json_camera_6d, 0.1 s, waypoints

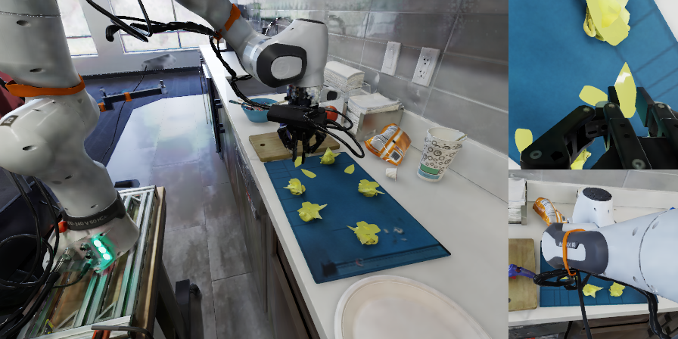R 132 -34 727, 4 83 56, -89 -23 40, 24. Camera 451, -4 -83 -55
{"arm": {"position": [0.132, -0.034, 0.727], "rotation": [-0.462, 0.512, -0.724, -0.886, -0.233, 0.401], "gripper": 0.024}}

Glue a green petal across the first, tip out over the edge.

{"arm": {"position": [0.124, -0.021, 0.705], "rotation": [-0.674, 0.429, -0.601, -0.738, -0.352, 0.576], "gripper": 0.000}}
